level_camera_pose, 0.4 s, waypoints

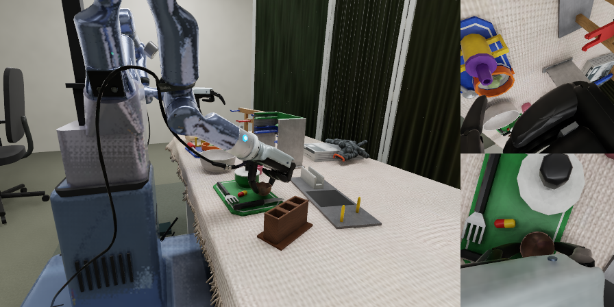R 84 260 579, -14 98 17, 78 0 63, 39, tips -11 67 132, -10 128 139, -16 85 83, -34 84 78, -53 89 76. L -77 117 1122, 54 74 -41, 84 -45 30, 104, tips 19 35 127, 20 156 135, 23 85 77, 39 86 69, 57 92 62. Camera 286, 0 28 96, 100 0 0
R521565395486598517578500563039t500500500i500500500m500500500r500500500l500500500 L481529530554574459584455530104t500500500i500500500m500500500r500500500l500500500

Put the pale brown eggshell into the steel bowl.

R521555396486598517578500563035
